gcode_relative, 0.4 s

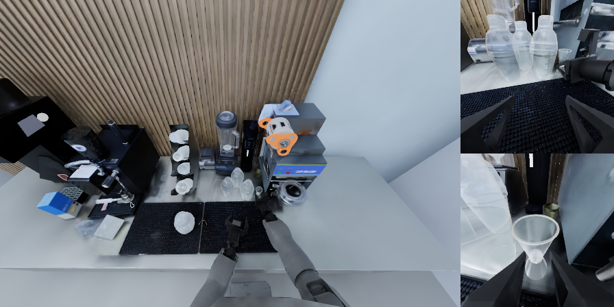R 626 -134 43, 95 18 -27, 19 -98 1, 41. L 466 12 65, 95 -27 -18, -27 -96 0, 89. Base. Camera 158 61 957, 69 0 -73, 0 -100 0

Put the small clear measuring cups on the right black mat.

T1 G91 G1 X1.7 Y1.4 Z-0.2 A0.0 B0.0 C0.0 S35.8
T2 G91 G1 X0.0 Y0.0 Z0.0 A0.0 B0.0 C0.0 S89.1
